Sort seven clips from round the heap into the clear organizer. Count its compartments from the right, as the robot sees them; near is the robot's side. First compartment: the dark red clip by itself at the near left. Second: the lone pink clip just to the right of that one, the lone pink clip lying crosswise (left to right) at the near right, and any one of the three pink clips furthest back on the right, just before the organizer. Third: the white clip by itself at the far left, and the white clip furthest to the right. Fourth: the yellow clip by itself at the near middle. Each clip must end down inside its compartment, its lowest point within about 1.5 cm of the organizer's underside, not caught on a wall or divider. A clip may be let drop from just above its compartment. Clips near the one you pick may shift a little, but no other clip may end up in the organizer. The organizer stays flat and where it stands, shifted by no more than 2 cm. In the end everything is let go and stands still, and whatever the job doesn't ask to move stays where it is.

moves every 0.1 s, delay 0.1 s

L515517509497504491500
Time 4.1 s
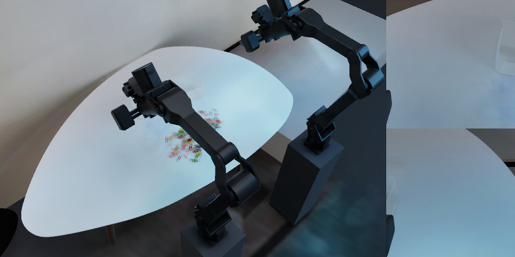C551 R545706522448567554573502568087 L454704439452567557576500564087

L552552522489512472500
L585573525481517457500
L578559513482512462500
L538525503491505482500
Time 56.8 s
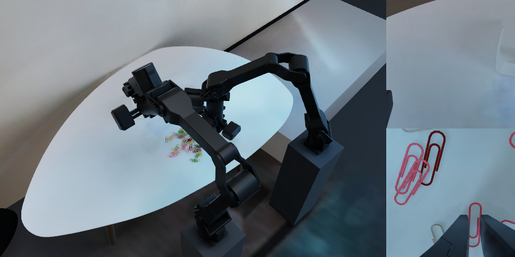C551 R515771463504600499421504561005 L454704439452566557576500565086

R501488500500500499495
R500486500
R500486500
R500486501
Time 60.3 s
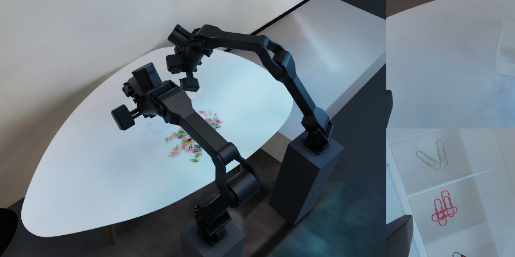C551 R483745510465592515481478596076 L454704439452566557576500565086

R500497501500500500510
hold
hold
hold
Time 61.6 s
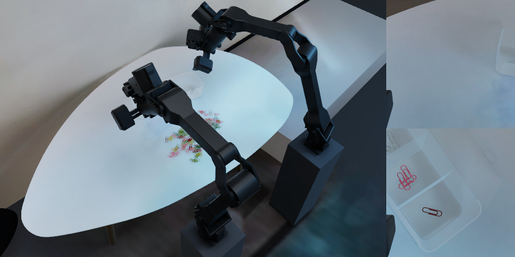C551 R501727520456586525515479597086 L454704439452566557576500565086

R561465509498525516500
R561470504498524516500
R558477500498522515500
R554483498498520514500
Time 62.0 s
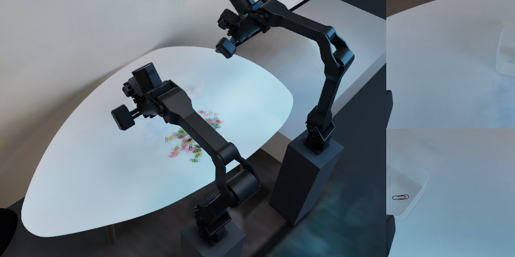C551 R525712523450577540551488585086 L454704439452566557576500565086

R547488495498518514500
R537492494499515512500
R526496495500510509500
R516499497500506505500
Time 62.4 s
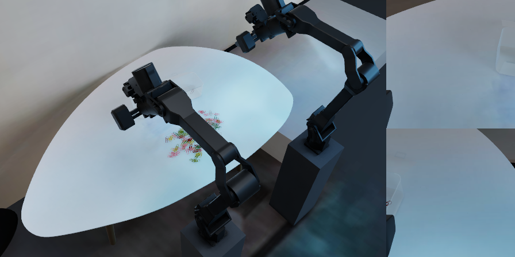C551 R542707522448568551570500571086 L454704439452566557576500565086

R507500498
hold
hold
hold
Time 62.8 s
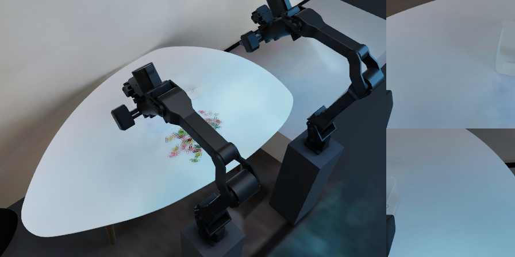C551 R545707522448567553573502568086 L454704439452566557576500565086

hold
hold
hold
hold
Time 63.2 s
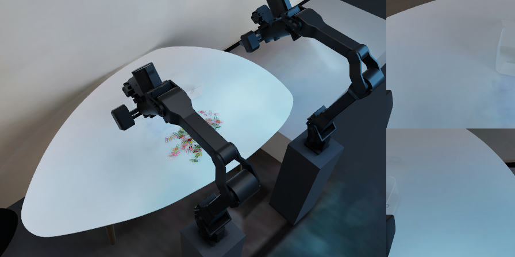C551 R545707522448567553573502568086 L454704439452566557576500565086

hold
hold
hold
hold
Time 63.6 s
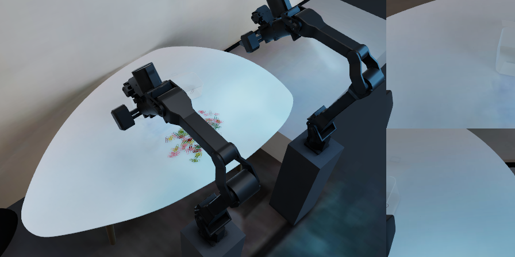C551 R545707522448567553573502568086 L454704439452566557576500565086

hold
hold
hold
hold
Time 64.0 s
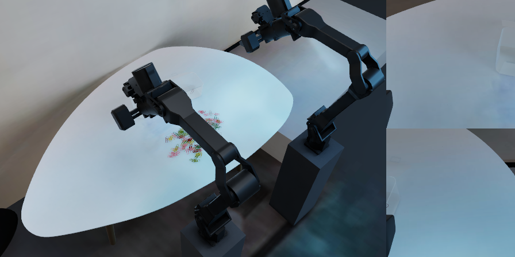C551 R545707522448567553573502568086 L454704439452566557576500565086

done
